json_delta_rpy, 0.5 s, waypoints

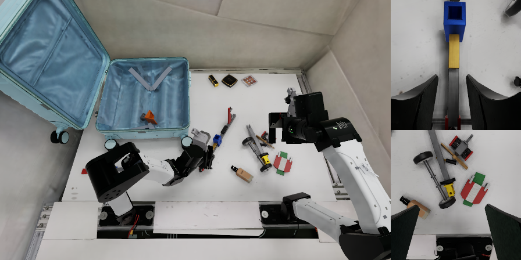R 231 -270 209, 57 0 -82, 0 -100 0, 95. L 245 -14 24, 69 -56 -47, -50 -83 25, 41. Camera -115 39 850, 51 0 -86, -1 -100 -1

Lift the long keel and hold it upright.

{"left": {"position": {"x": 0.8, "y": -1.8, "z": 1.8}, "rotation": {"roll": -0.2, "pitch": 0.0, "yaw": -0.4}, "grip": 0.37}}
